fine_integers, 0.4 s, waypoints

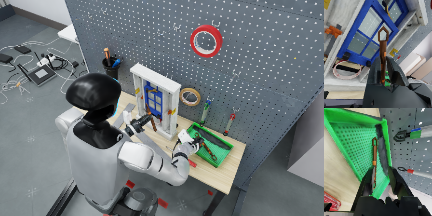R 357 -240 67, 77 -11 -63, 58 -30 76, 29. L 283 8 198, 92 -34 19, -38 -70 60, 14. Camera -223 -360 1014, 55 32 -77, 51 -86 0
35706,-23967,6702,19761,13686,8345,2944,28335,816,19765,16100,2487,17265,1389

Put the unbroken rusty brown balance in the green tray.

29467,-13854,11664,22195,13121,13589,2992,28321,822,19744,16097,2482,17273,0
